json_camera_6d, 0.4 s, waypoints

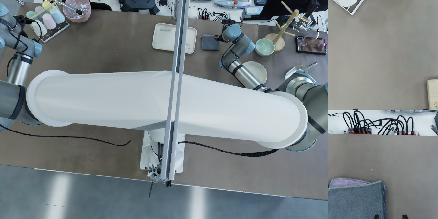R 402 -487 1613, 2 -14 99, 100 7 -1, 36. L -762 -342 1327, -3 34 94, 99 15 -2, 87. Camera 1449, 1 -31 -95
{"right": {"position": [0.402, -0.487, 1.613], "rotation": [0.063, -0.988, -0.140, 0.998, 0.065, -0.010], "gripper": 0.036}, "left": {"position": [-0.762, -0.342, 1.327], "rotation": [0.149, -0.929, 0.338, 0.988, 0.151, -0.019], "gripper": 0.087}}

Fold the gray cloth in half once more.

{"right": {"position": [0.395, -0.490, 1.659], "rotation": [0.053, -0.977, -0.208, 0.998, 0.057, -0.010], "gripper": 0.036}, "left": {"position": [-0.762, -0.342, 1.327], "rotation": [0.149, -0.929, 0.338, 0.988, 0.151, -0.019], "gripper": 0.087}}
